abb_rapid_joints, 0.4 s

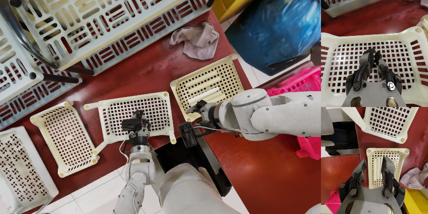R joints 2 -19 -22 -133 -28 -19 50, 246 -150 144, 2 40 -92, 100 -6 0, 45. L joints -88 67 138 -105 78 27 -20, 342 42 37, 78 -32 -54, -38 -92 -1, 0. Camera 384 -79 733, -9 4 -100, -46 -89 0
T_ROB_R: MoveAbsJ [2.1,-18.6,-21.9,-133.4,-28.1,-18.8,49.8], vmax, fine, tool0;
T_ROB_R: g_MoveTo 45.2;
T_ROB_L: MoveAbsJ [-87.6,67.3,138.4,-104.5,77.6,27.1,-20.3], vmax, fine, tool0;
T_ROB_L: g_MoveTo 0.0;

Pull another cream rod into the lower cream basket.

T_ROB_R: MoveAbsJ [-2.5,-9.3,-23.4,-137.0,-36.5,-22.2,28.1], vmax, fine, tool0;
T_ROB_R: g_MoveTo 45.6;
T_ROB_L: MoveAbsJ [-87.5,67.3,138.4,-104.0,77.3,27.0,-21.3], vmax, fine, tool0;
